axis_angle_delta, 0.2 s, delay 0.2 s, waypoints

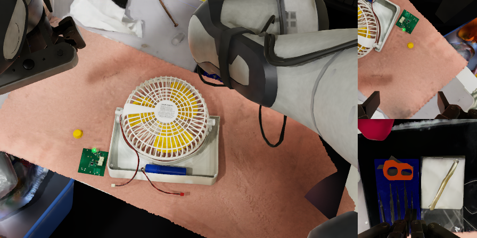R 602 40 23, 0 0 -100, -16 -99 0, 4. L 418 344 145, 1 0 -100, -68 73 0, 88. Camera 153 48 867, 34 8 -94, 32 -95 4

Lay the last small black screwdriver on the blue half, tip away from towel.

right position: -0.1 -0.4 0.0; rotation: -0.03 -0.20 0.98 1.4; gripper: 0.0
left position: 0.1 0.0 0.0; rotation: 0.21 0.77 -0.61 0.2; gripper: 8.8
